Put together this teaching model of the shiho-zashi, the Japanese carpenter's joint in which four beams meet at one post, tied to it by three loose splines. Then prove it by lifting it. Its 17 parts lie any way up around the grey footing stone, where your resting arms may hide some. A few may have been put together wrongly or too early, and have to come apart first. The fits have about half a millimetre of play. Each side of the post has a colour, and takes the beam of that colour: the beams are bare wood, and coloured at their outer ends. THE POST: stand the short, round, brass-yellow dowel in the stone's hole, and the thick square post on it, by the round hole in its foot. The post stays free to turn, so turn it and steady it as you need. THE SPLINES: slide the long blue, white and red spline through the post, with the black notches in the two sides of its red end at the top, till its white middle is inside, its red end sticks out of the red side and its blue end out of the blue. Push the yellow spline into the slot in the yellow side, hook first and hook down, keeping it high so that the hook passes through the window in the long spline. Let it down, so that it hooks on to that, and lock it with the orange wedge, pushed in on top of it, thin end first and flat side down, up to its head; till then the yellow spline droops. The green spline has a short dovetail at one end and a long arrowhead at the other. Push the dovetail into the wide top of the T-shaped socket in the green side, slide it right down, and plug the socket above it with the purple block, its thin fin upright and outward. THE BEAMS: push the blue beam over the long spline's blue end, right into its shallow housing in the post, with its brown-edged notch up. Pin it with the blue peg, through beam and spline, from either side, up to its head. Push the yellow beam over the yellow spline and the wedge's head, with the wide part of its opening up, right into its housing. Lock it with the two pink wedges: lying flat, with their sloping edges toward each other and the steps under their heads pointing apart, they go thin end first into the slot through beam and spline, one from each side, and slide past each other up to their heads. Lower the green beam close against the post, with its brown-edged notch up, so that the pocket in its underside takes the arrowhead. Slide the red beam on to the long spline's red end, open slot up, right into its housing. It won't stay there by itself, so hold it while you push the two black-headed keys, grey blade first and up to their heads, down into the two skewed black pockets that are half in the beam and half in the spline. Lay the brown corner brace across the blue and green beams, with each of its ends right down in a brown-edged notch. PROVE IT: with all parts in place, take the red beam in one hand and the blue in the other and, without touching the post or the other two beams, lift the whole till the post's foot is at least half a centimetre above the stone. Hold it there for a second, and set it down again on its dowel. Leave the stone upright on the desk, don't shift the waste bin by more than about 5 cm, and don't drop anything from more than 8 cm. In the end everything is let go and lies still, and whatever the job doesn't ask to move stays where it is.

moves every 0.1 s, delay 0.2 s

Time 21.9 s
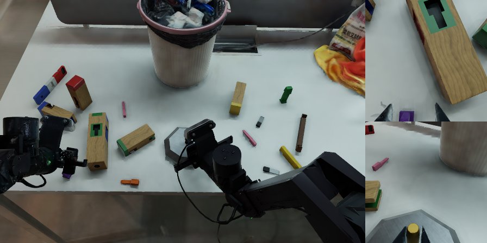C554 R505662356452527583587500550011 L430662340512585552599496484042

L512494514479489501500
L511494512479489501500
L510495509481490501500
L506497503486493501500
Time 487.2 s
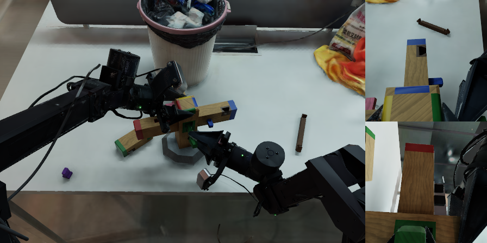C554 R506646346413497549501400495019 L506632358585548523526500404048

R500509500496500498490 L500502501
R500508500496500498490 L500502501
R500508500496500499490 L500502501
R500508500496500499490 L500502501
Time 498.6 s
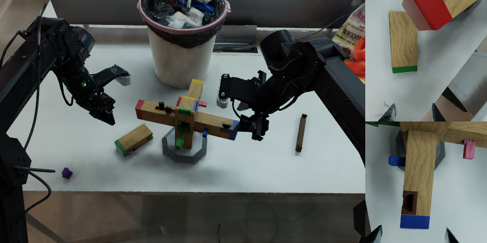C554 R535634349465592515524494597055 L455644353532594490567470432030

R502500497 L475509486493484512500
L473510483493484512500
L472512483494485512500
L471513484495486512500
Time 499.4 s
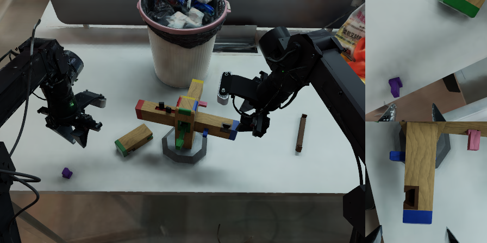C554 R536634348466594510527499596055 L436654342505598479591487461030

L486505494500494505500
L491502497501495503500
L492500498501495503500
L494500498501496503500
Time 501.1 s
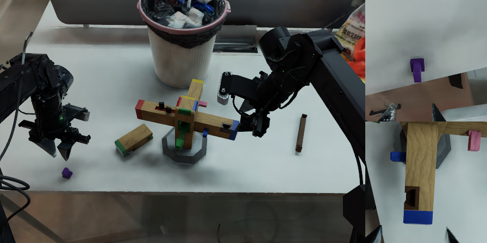C554 R536634348466594510527500596055 L425659336492596475596500473030

hold
hold
hold
hold
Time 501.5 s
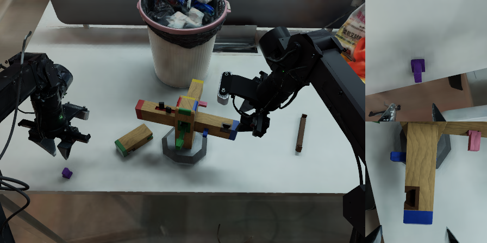C554 R536634348466594510527500596055 L425659337493597476596501473030

R498509501 L499512497
R496517502 L499522496
R496514503 L499519497
R495510504 L500516499501499500500
R496510503502499501500 L499516498
R496511502 L499516498
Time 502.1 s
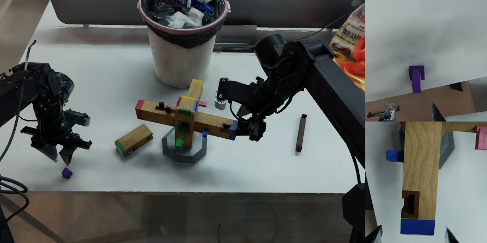C554 R535639348466594509526501597055 L425665335493597475597500474030

R497508503 L499513499
R497504502 L500511499
R497503501 L500509498
R497503501 L500509498
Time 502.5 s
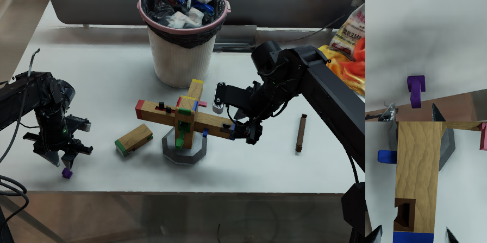C554 R534644349466594509526500597055 L424670334493597476597501475030

R497503501 L500510498
R497504501 L500510498
R497503501 L499509498
R498501501 L499506499
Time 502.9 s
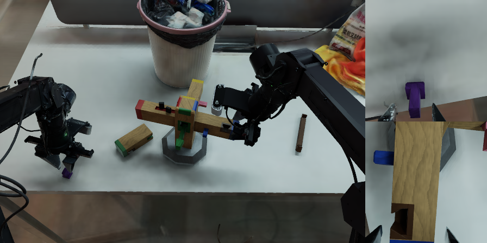C554 R533645349465593509525500597055 L424672334493597477597501475030

L500504499
L500503499
L500503499
R499499500500501500463 L500503499499500500470
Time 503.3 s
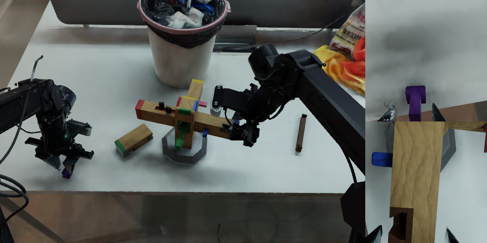C554 R533646349465593509525500597055 L424673334493597477597501475030

R500499500500501500463 L500502499499500500470
R500499500500500500476 L501501499499500500484
R500499500500500500487 L500501499499500500492
R500499500500500500487 L500501499499500500492
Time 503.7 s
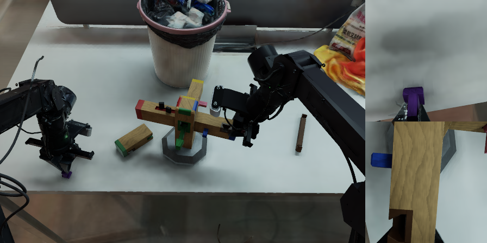C554 R533646349465593509525500597032 L424674334493597476597501475009

R500499500500500500487 L500501499500500500492
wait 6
L504484500502500499492
L507468501504500499492
L519452502511500498492
L530446503518500496492
L536446500521500495492
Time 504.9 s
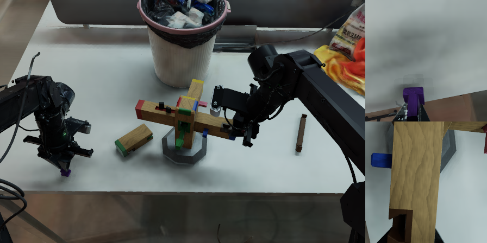C554 R533646349465593509525500597032 L425668333494598479597501475009

L535447498521499494492
L534449497521499495492
L533451497522499494492
L532456498522499494492
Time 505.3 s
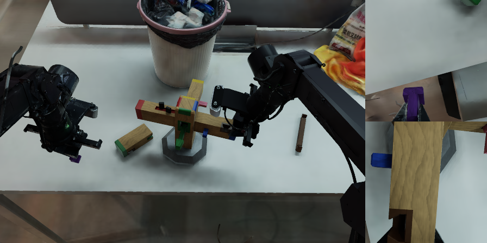C554 R533646349465593509525500597032 L438649332500600504597501474009

L531460499522499494492
L531466503523499495492
L530470506524498495492
L531476512524498494492
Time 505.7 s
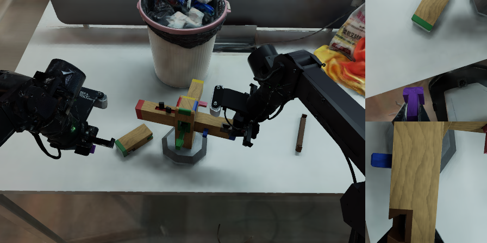C554 R533646349465593509525500597032 L451634330508595528596500473009

L533480516524498494492
L535486520524497494492
L536489522524497493492
L525490519518497494492
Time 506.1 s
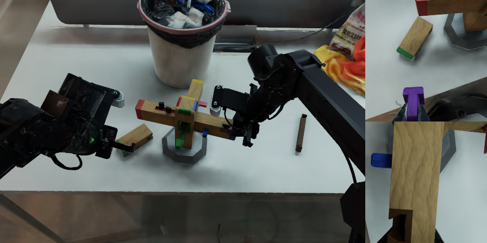C554 R533646349465593509525500597032 L463629331514585551596501472009

L525492518518498494492
L529496518519498494492
L529497516517498494492
L529497517518497494492
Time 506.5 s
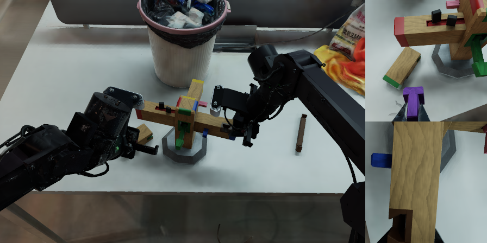C554 R533646349465593509525500597032 L474631335518572567596501473009

L531500516520497493492
L528500513518498494492
L527498512519498493492
L526497511520497493492
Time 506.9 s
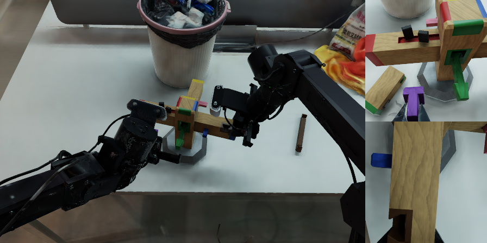C554 R533646349465593509525500597032 L485637338521558578596502473009

L524498508518498494492
L520493507517498493492
L516490506516498493492
L514491505514498494492
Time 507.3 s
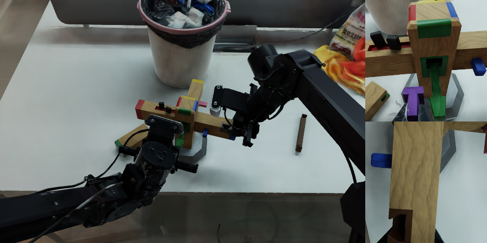C554 R533646349465593509525500597032 L494642340523542587596502473009

L510489504511498495492
L506490506507499496492
L504492508505499497492
L504493509504499497492
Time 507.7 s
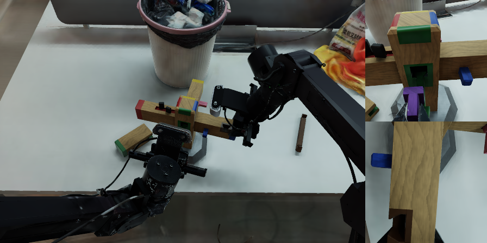C554 R533646349465593509525500597032 L499642341525531592596502474009

L504494509503499497492
L504496509503499498492
L503497507503500498492
L502496505
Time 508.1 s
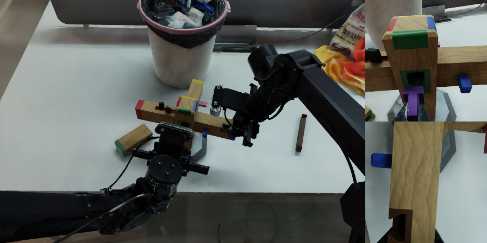C554 R533646349465593509525500597032 L500643343525528593597501474009

L501496503
L501496502
L501496502
L501496502
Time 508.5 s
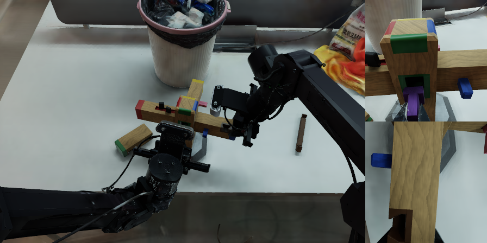C554 R533646349465593509525500597032 L501643344525526593597500474009

L501496501
L501497501
L501497501
L501497501
L500497500
L500497500
L500498500
L500498500
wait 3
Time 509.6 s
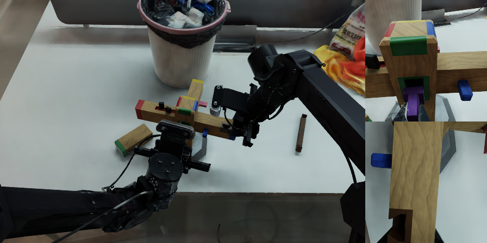C554 R533646349465593509525500597032 L501642344525526593597500474009

L500500503
L501500505
L501501504
L501502502
L501502501
L501502501
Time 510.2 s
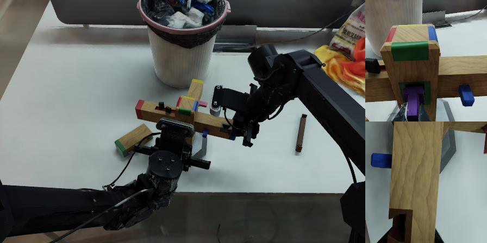C554 R533646349465593509525500597032 L501642345525525594597499474009

L501503500
L500503500
hold
hold
hold
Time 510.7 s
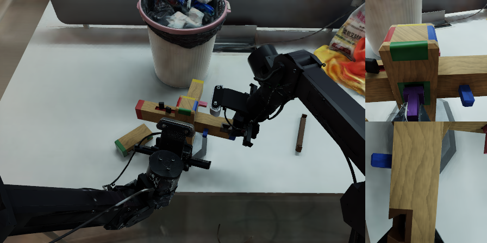C554 R533646349465593509525500597032 L501642345525525593597500474009

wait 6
L500501501501500500492
L501501502
L501500503
L501499504
L502499505
L502499505
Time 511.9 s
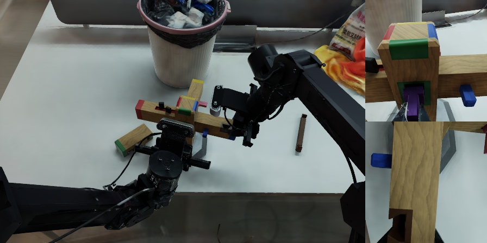C554 R533646349465593509525500597032 L501643346525524594597500474009

L501499503
hold
hold
hold
